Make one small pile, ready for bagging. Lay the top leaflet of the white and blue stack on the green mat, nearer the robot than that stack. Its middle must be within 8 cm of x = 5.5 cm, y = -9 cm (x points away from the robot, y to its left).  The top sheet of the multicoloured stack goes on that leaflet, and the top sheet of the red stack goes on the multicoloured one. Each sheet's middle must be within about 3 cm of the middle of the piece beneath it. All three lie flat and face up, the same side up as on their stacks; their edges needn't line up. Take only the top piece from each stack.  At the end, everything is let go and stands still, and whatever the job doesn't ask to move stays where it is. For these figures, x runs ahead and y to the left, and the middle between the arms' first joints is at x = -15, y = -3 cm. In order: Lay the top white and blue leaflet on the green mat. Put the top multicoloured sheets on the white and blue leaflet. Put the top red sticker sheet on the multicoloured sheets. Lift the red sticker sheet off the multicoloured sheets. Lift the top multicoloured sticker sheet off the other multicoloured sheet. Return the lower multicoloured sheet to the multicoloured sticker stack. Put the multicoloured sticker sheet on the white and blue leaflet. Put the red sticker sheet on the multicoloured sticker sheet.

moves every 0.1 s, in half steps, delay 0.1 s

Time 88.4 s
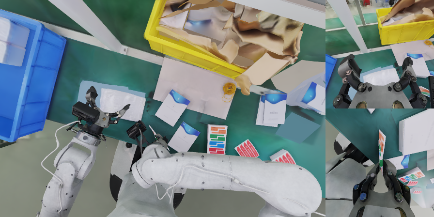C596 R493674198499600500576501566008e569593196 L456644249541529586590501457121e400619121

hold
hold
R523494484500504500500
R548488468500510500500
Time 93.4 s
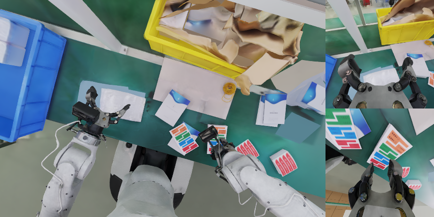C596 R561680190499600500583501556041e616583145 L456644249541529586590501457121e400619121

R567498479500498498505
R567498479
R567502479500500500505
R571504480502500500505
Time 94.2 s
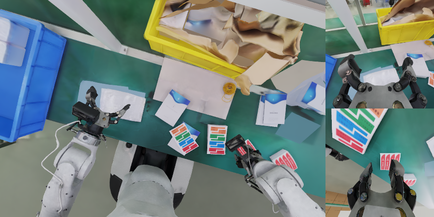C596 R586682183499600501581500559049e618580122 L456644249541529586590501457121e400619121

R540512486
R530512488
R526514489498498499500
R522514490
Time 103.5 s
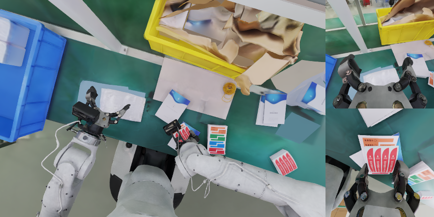C596 R524693195500600501583500556076e595603175 L456644249541529586590501457121e400619121

R499500496498500500512
hold
hold
hold
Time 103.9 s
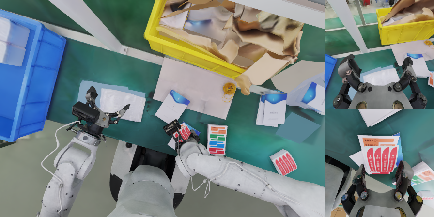C596 R524693194500600500583500556090e595603175 L456644249541529586590501457121e400619121

hold
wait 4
R502466500
R504430501
R523406511
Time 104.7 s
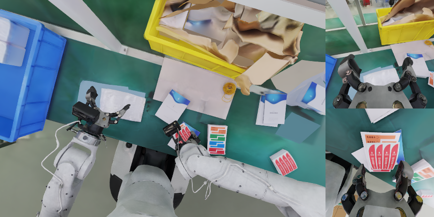C596 R524688193500600499583501556090e596601175 L456644249541529586590501457121e400619121

R540398511
R550410512
R553424514
R533458508e524456480
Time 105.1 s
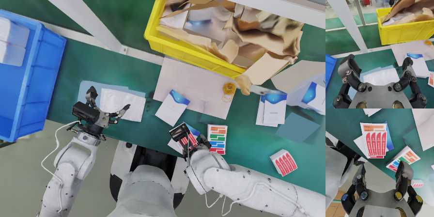C596 R532670194499600499582501557090e603590172 L456644249541529586590501457121e400619121

R512486505e508474498
R505500503
hold
hold
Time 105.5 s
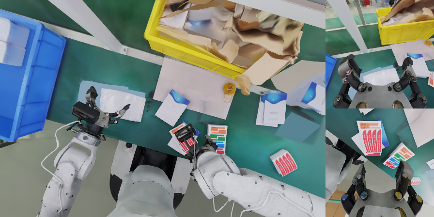C596 R535667195500600500583501556090e606585169 L456644249541529586590501457121e400619121

hold
hold
hold
hold
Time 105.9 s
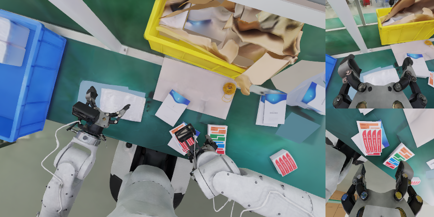C596 R535667195500600500583501556090e606585169 L456644249541529586590501457121e400619121

hold
hold
hold
hold
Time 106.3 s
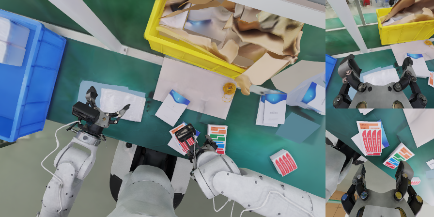C596 R535667195500600500583500556090e606585169 L456644249541529586590501457121e400619121

hold
hold
hold
hold
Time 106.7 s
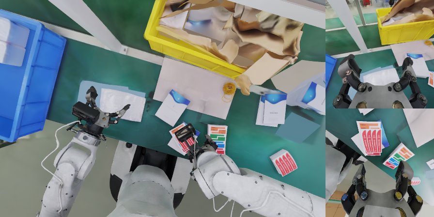C596 R535667195500600500583500556090e606585169 L456644249541529586590501457121e400619121

done
